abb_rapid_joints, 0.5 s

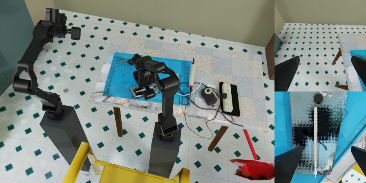R joints 35 98 59 -52 0 92, 228 -135 26, -2 -1 -100, -84 -55 2, 86. L joints 0 70 73 -43 0 1, 354 298 282, 77 0 -64, -1 -100 -1, 86. Camera -535 -261 1148, 56 12 -82, 20 -98 0
T_ROB_R: MoveAbsJ [35.2,98.3,59.0,-51.9,-0.1,92.4], vmax, fine, tool0;
T_ROB_R: g_MoveTo 86.0;
T_ROB_L: MoveAbsJ [-0.2,70.1,73.5,-43.5,0.1,0.6], vmax, fine, tool0;
T_ROB_L: g_MoveTo 86.0;

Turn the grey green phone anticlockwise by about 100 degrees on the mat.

T_ROB_R: MoveAbsJ [33.5,97.8,59.1,-52.4,-0.1,92.0], vmax, fine, tool0;
